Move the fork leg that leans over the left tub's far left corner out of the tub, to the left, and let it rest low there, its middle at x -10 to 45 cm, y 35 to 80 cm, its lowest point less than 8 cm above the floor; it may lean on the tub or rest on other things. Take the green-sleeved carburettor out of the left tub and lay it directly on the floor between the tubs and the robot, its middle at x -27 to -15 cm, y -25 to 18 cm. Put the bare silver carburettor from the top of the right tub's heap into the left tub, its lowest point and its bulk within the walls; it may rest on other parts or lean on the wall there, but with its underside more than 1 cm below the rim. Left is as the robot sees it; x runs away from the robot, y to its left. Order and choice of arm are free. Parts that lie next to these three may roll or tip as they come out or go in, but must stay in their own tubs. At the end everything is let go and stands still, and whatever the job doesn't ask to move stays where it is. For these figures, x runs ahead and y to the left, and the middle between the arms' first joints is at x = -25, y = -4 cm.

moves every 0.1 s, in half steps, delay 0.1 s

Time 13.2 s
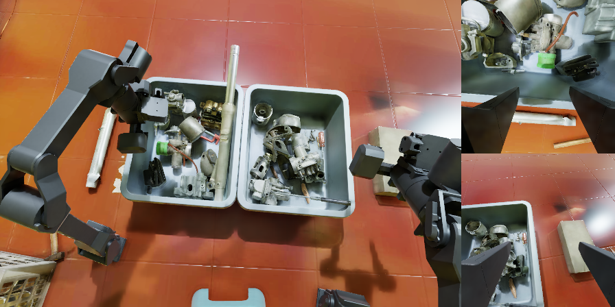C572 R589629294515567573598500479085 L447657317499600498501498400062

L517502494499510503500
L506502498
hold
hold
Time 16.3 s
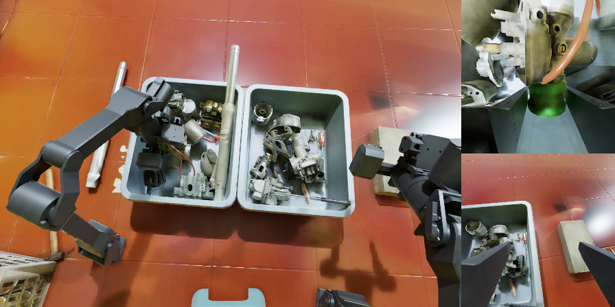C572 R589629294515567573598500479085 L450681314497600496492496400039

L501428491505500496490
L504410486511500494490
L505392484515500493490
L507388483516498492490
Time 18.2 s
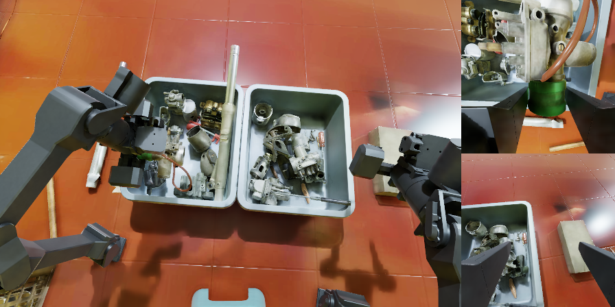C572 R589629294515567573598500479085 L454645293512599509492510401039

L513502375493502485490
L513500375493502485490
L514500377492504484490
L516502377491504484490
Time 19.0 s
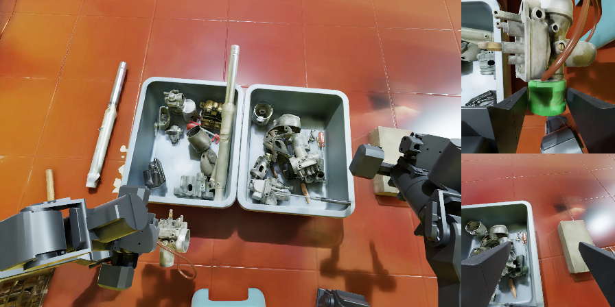C572 R589629294515567573598500479085 L459650248530596499491502400039

L505618477491500516490
L503620491492502513490
L501610497491500511490
L501596497493502511490
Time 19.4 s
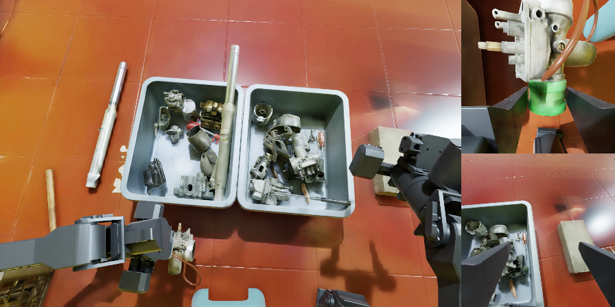C572 R589629294515567573598500479085 L459672244521598493490495401039

L501572497496500506490
L500556500
L500540500
L500534500
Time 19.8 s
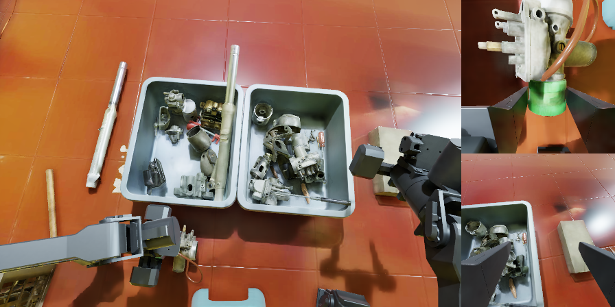C572 R589629294515567573598500479085 L459686243518598490490492401039

L500520500501500502527
L500508500501500502527
L500500500500500500526
L498502501500500500506
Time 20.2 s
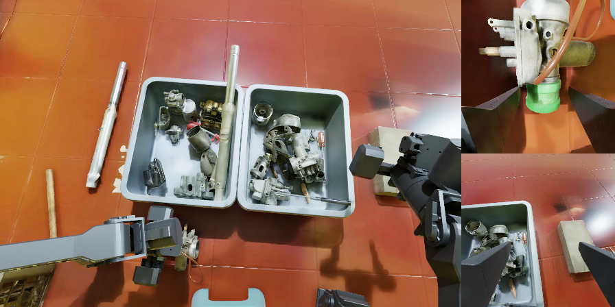C572 R589629294515567573598500479085 L459689243518598490490492401068

hold
hold
hold
hold
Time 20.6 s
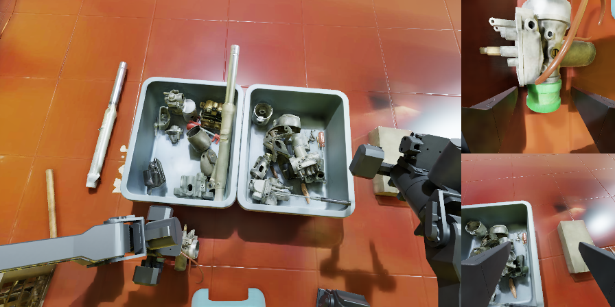C572 R589629294515567573598500479085 L459689243518598490490492401065

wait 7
R491508505494496500500 L497488499
R480516509489494499500 L496476499
R460534518478486499495 L492450503
R444548523468480500495 L489432504
R429562532458472501493 L485412505
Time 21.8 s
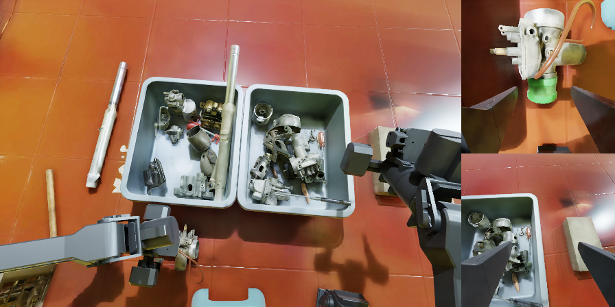C572 R582635297509576564599498488077 L458681244518598491490492401065

R419568535454470501500 L480402504
R415570537451468499493 L482406504
R415570537451468499494 L484420501
R424564532458472499495 L488444502
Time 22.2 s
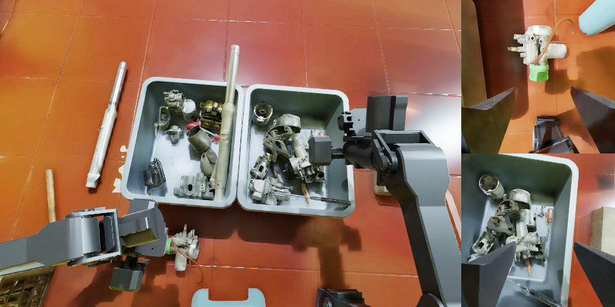C572 R568646303500592540600497507070 L455665244518598491490492401065

R431556527462474500500 L492462503
R452538520473482501500 L496482501
R469526515481488500500 L500494500
R485512505492494501500
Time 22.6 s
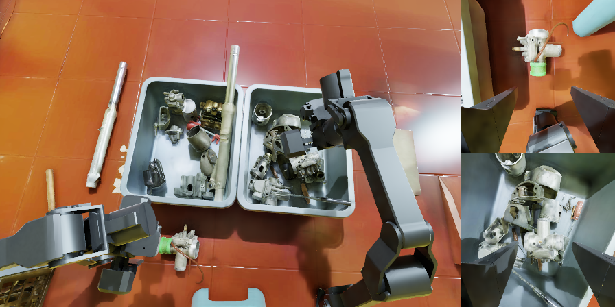C572 R556656308495598517597501523068 L453658245518598490490492401065

R494504502
hold
hold
hold
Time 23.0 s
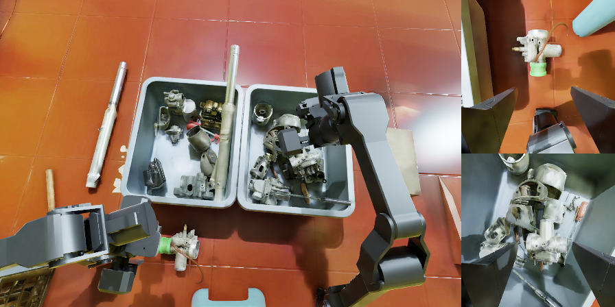C572 R555657308495599514597502524068 L454658245518598490490492401065

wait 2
R501512504499500498493
R502524506497500499493
R506550513495502497488
R510568518493502498493
R509572516493502498489
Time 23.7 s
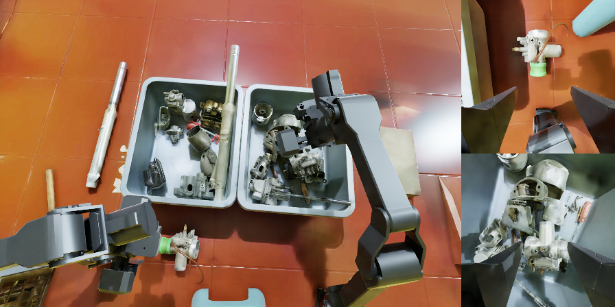C572 R555664310495599512597502524051 L454658245518598490490492401065

R506562513
R503552509497500499495
R501548508
R499538504
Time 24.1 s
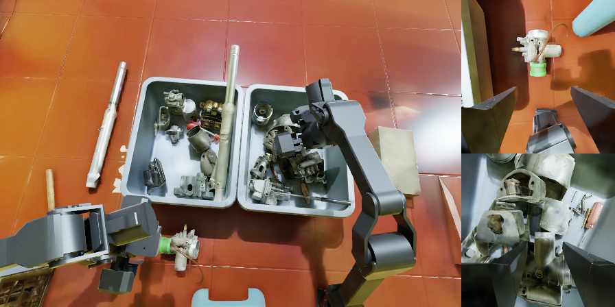C572 R556676312496599510597501524044 L454658245518598490490492401065

R499536503
R498520501500500500460
R500508500500500500460
R500502500500500500470
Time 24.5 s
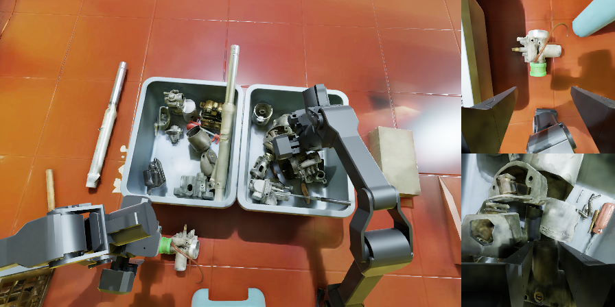C572 R556681313496599510597501524029 L454658245518598490490492401065

R502502499500500500473
R502500499500502500473
R502500499500500500473
hold
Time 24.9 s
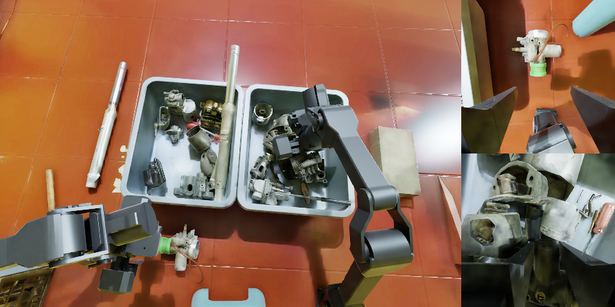C572 R556681313496599510597501524027 L454658245518598490490492401065

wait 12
R500484500
R499470498
R495444497
R494428496
R490408495507498502490
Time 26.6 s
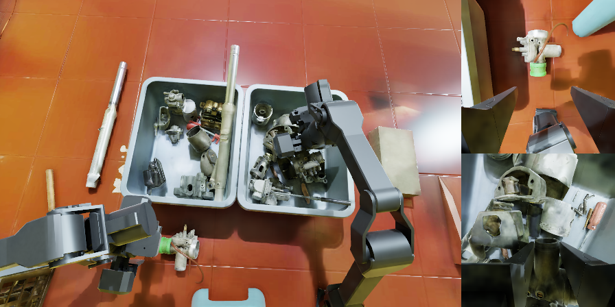C572 R556674313496600509597501524027 L454658245518598490490492401065

R485396494512494504490
R484394495514492504490
R481398494514492504490
R485428494511494503490
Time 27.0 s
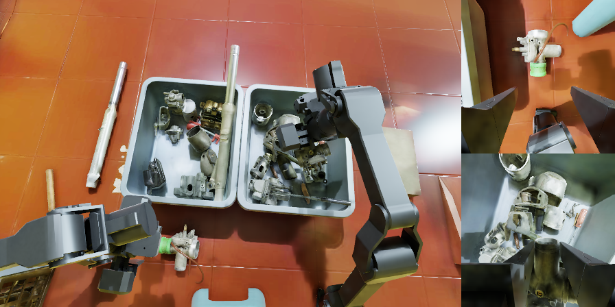C572 R553653312494598517596501528027 L454658245518598490490492401065

R488448496509496503490
R496476499
R497490499
hold
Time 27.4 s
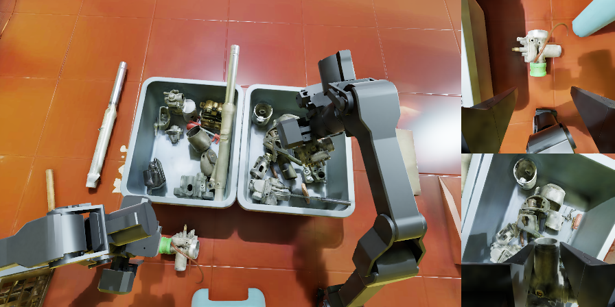C572 R552646311492598520596502530027 L454658245518598490490492401065

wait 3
R485498501503498501490
R468500500503494503490
R437496500508490506490
R414496501513486508490
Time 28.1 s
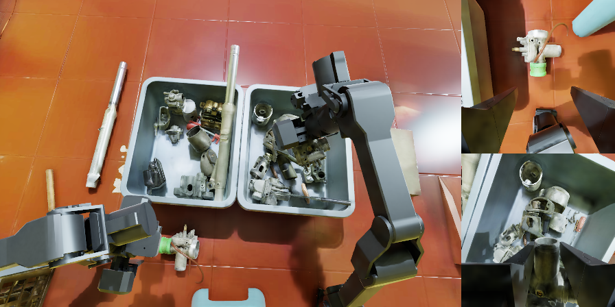C572 R548646311490597522595502533027 L454658245518598490490492401065

R391498501516482509490
R380496500518480511490
R376494501518482511490
R375496499518482511490
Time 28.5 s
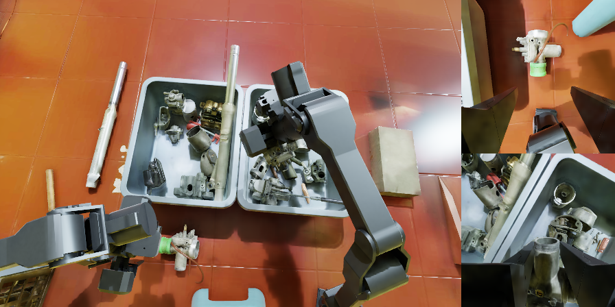C572 R526646311481593530590504544027 L454658245518598490490492401065

R375496499518480511490
R375498499518480511490
R376496501518480511490
R376498501518480511490
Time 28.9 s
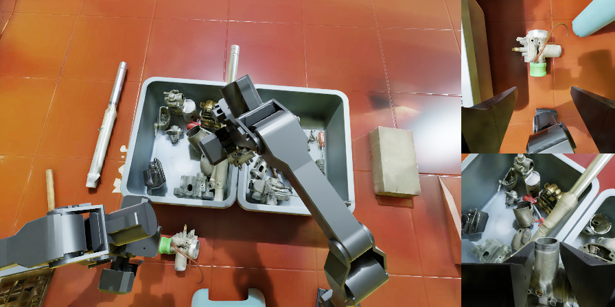C572 R501647311470587538582504557027 L454658245518598490490492401065

R376500501519478513490
R376504501519478513490
R381522504516482509490
R388540506510486505490
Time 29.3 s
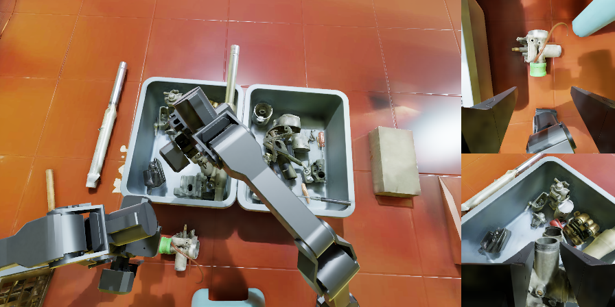C572 R476649312457580543573503568027 L454658245518598490490492401065

R412568508503494501490
R437586513497500497490
R461578511
R475560508499500496490
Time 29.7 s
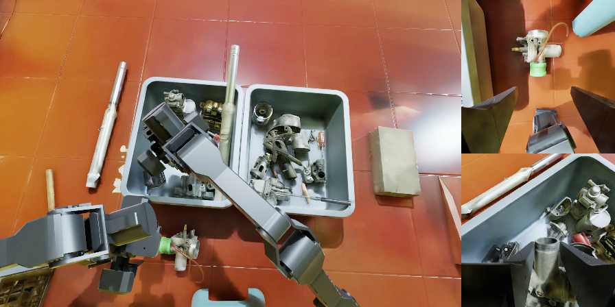C572 R460664313456580541570502572027 L454658245518598490490492401065

R485544507499500496490
R491534505497500497490
R496532501
R496534501497500499490
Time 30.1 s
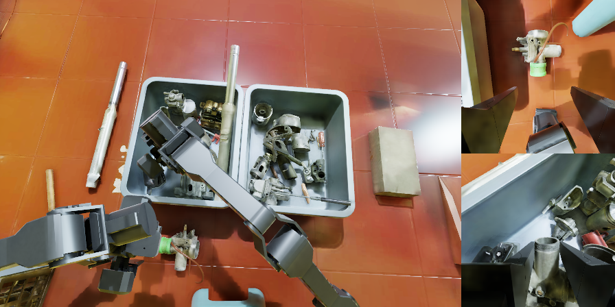C572 R458673313458581540570501572027 L454658245518598490490492401065

R497532503497500497490
R497530503
R497512503500500500526
R500506500500500500526
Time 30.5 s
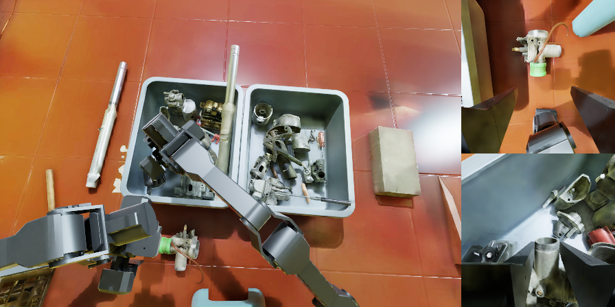C572 R457679314459582539570501572027 L454658245518598490490492401065

R499500498500500500524
hold
hold
hold
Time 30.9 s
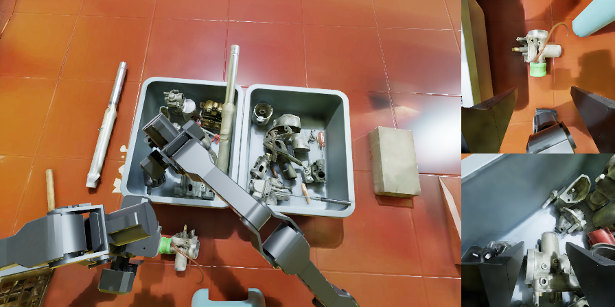C572 R457679314459582539570501572051 L454658245518598490490492401065

hold
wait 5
R503490497
R506478494
R515452487
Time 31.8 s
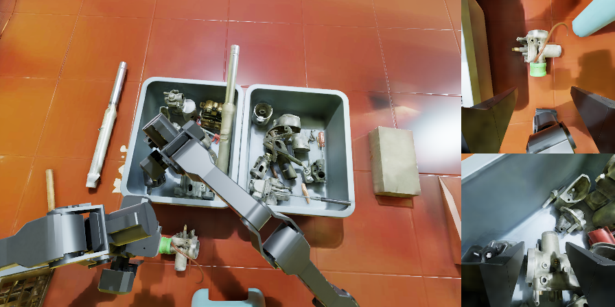C572 R458678314459583539570501572051 L454658245518598490490492401065

R522432478
R534414470
R544408460
R544418462
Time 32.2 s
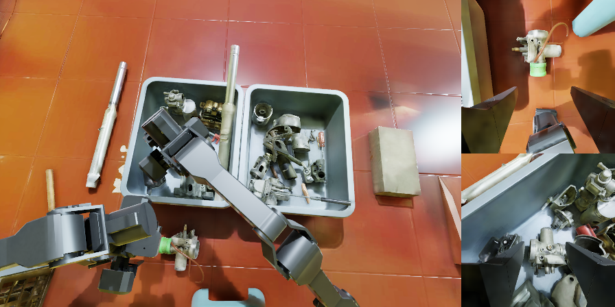C572 R463664309459582539570501572051 L454658245518598490490492401065

R541430465
R529454473
R519470481
R510486492
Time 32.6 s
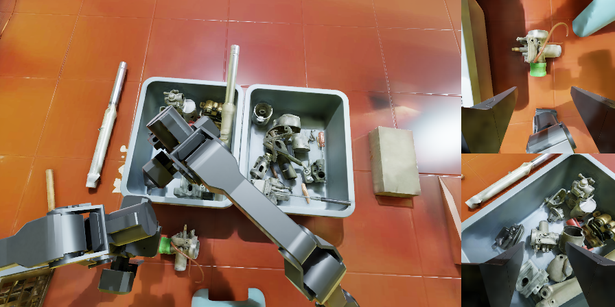C572 R470651303459582539570501571051 L454658245518598490490492401065

R503498497
hold
hold
hold
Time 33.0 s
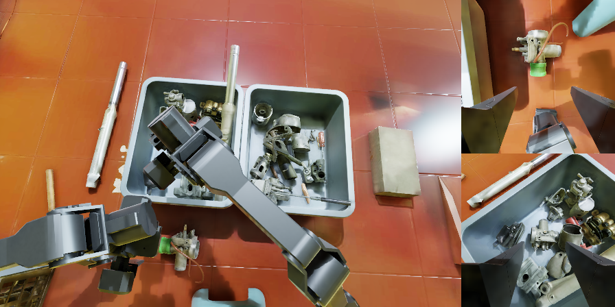C572 R470650302459582539570501571051 L454658245518598490490492401065

hold
hold
hold
hold
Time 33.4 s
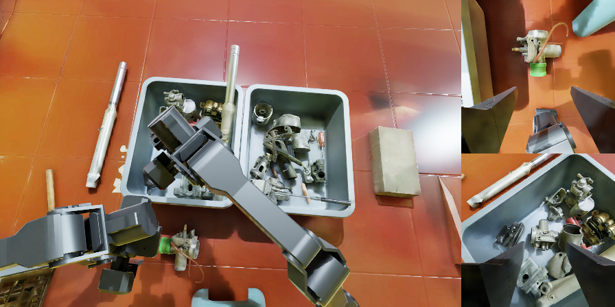C572 R470650302459582539570501571051 L454658245518598490490492401065

hold
hold
hold
hold
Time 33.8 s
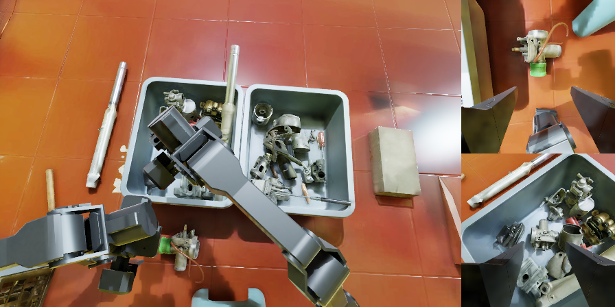C572 R470650302459582539570501571051 L454658245518598490490492401065

hold
hold
hold
hold
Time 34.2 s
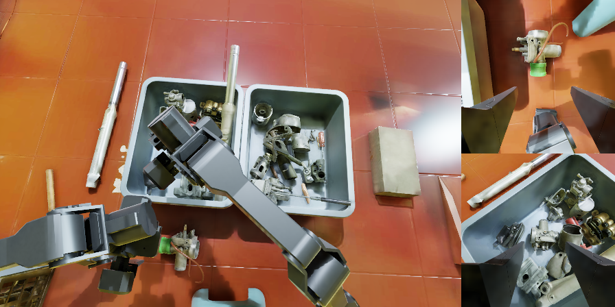C572 R470650302459582539570501571051 L454658245518598490490492401065

done
